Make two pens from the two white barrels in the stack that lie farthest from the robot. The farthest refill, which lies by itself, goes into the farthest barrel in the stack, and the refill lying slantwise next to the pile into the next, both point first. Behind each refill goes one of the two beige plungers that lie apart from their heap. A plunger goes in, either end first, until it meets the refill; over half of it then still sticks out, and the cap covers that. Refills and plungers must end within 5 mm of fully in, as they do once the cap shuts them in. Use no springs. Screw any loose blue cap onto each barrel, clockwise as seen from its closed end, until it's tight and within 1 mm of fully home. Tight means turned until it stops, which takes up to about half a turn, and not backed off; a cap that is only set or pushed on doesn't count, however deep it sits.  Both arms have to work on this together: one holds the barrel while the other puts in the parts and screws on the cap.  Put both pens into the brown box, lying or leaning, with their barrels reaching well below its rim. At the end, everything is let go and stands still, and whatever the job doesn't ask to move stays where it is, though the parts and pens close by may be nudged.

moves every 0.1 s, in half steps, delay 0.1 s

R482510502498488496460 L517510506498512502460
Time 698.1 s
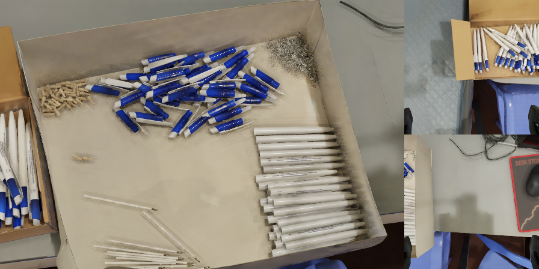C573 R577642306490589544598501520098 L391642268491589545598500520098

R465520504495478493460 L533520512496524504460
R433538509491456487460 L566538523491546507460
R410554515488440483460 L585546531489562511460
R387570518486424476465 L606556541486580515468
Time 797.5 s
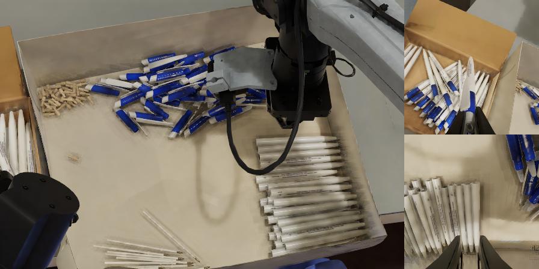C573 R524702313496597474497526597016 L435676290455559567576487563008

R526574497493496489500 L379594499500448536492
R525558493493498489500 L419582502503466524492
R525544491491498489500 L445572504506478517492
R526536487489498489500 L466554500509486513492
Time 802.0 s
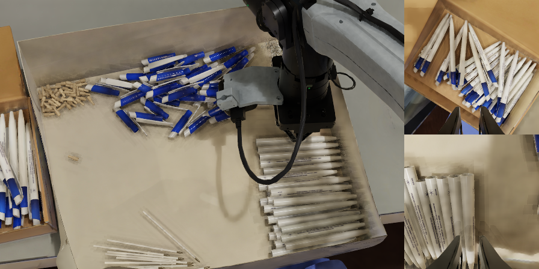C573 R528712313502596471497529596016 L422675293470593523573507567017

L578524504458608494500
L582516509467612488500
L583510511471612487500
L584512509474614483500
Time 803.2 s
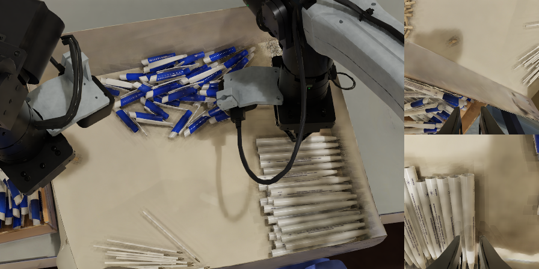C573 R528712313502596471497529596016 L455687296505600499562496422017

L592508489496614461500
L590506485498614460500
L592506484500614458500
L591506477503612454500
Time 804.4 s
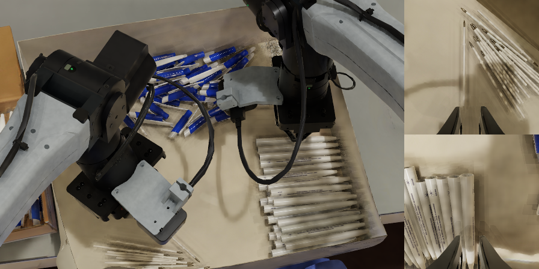C573 R528712313501596471497529596016 L480711283526591467436491424017

L531516495508504481500
L530494499508502481500
L528480501506502483500
L526472501506502485500
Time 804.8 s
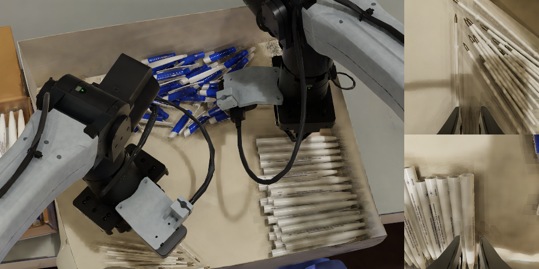C573 R528712313501596471497529596016 L481716283526591468435492425017

L524470501504502484500
L524470499504502484500
L522470498504500484500
L520472498503500488500
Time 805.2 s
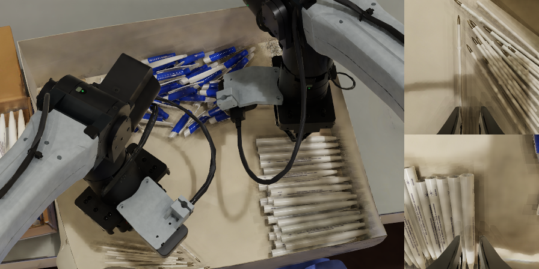C573 R528712313501596471497529596016 L482716283528591469434495425017

L512478497501500492500
L506490497
hold
hold
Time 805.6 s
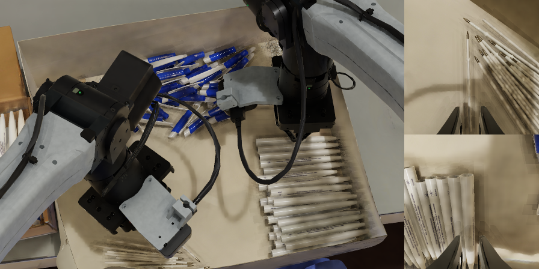C573 R528712313501596471497529596016 L484712283533590470434499425017

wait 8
R498508498500498500500 L502512498
R498516496500496500500 L506520497500498502500
R498516496 L506520497
R501518494 L504524496
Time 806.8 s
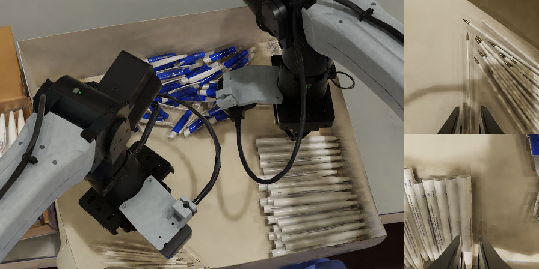C573 R528713313501596472496528596016 L485713283533589470434499425017

R503520492 L504526498
R503520494500496498500 L502528500
R502518496 L502528502
R504514500506498497500 L502528502
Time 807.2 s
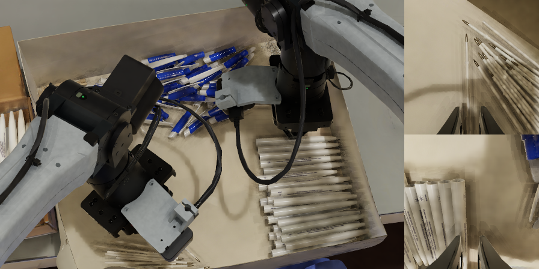C573 R527714314500596473495527596016 L485714282533589470434499425017

R504512502512498497500 L502530500
R504510502518498498500 L502530500
R506506505526498497500 L500528498
R506508505532498497500 L500526498
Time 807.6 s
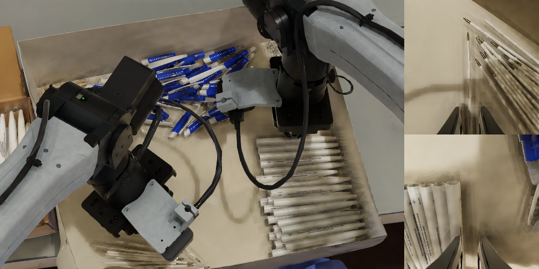C573 R527715314499597477495523597016 L485715282533590471434500425017

R506510505537500496500 L500526498
R506514505533500495500 L500526498
R506518505529502495500 L500526498
R506518505521502494500 L500524496
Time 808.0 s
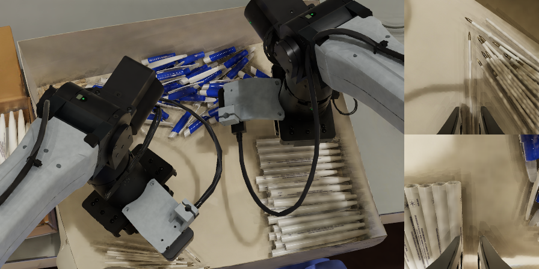C573 R527715314497600491493509599016 L485715283534590471434500425017

R506520505515502494500 L498520496
R506520505509502493500 L500512498
R508520503507502493500 L500506500
R506520503507502495500 L500506500
